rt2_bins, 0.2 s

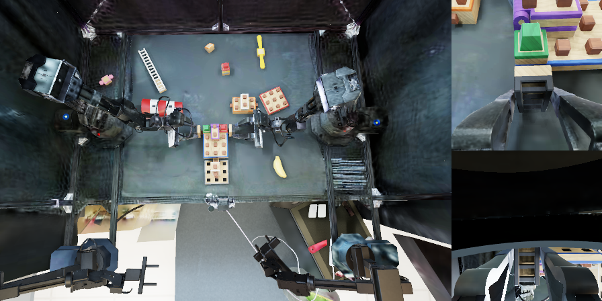R -44 -52 43, -2 97 -24, -100 -1 5, 31. L -45 105 54, -2 -84 -54, -100 -1 7, 30. Camera -310 -5 1035, 19 -1 -98, -1 -100 1

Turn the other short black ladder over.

0 128 128 128 128 128 128 178 128 128 129 128 128 128 179
